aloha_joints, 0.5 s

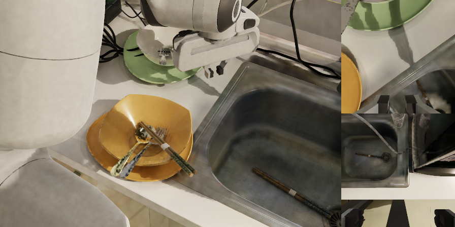R joints -1 -43 -1 -156 0 116 44, 330 -260 354, 5 1 -100, -2 -100 -1, 78. L joints -4 23 6 -124 -12 142 3, 549 254 109, -7 -9 -99, 79 -61 0, 16. Camera -117 7 733, 59 32 -74, 49 -87 1
[-0.075, 0.406, 0.100, -2.166, -0.202, 2.483, 0.048, 0.21, -0.015, -0.755, -0.016, -2.721, 0.002, 2.022, 0.777, 1.00]

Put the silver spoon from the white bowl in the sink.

[0.079, 0.480, 0.094, -1.944, -0.175, 2.235, 0.419, 0.24, -0.015, -0.755, -0.016, -2.721, 0.002, 2.022, 0.777, 1.00]
